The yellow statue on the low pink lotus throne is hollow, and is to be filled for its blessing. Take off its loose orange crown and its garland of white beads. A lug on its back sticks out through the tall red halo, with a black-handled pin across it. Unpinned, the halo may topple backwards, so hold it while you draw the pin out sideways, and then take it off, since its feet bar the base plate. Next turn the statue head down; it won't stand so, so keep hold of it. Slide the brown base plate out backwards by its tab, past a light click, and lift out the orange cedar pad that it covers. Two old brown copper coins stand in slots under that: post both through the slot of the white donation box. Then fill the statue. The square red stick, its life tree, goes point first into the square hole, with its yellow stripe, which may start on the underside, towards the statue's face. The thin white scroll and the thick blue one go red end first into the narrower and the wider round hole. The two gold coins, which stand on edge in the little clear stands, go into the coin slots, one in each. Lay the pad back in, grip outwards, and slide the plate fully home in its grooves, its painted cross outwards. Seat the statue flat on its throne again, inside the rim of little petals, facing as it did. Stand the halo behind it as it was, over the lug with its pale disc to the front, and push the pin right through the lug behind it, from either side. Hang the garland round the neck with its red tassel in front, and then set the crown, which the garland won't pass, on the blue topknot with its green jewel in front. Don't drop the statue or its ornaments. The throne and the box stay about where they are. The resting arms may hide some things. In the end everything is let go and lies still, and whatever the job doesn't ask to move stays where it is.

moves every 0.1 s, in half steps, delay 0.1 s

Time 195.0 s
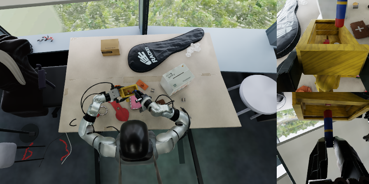C570 R492709329439532572421465449012e561712284 L480719329585535539532524408062e424716271

R492514508
R492514508
R492512508
R494510506
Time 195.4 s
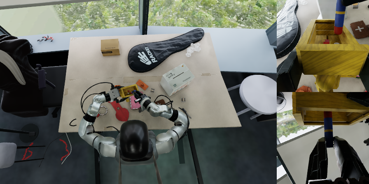C570 R491711329439532572421465449012e560714284 L480719329585535539532524408062e424716271

R496504506
R496500506
R496498506
R498496504
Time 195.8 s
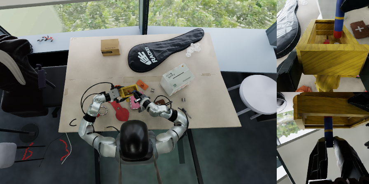C570 R490712329439532572421465449012e560715284 L480719329585535539532524408062e424716271

R498496504
R498496504
R498496504
hold
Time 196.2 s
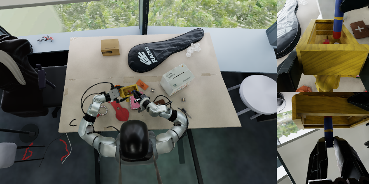C570 R490712330439532572422464449012e560715284 L480719329585535539532524408062e424716271

hold
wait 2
R498504500
R496506502500500496490
R494510502
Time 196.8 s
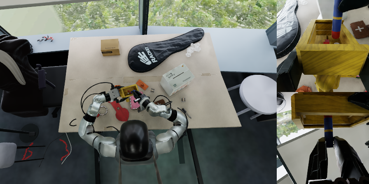C570 R490712330439531573421464449012e559715284 L480719329585535539532524408062e424716271

R494514502500500494490
R496512500
R498506500
hold
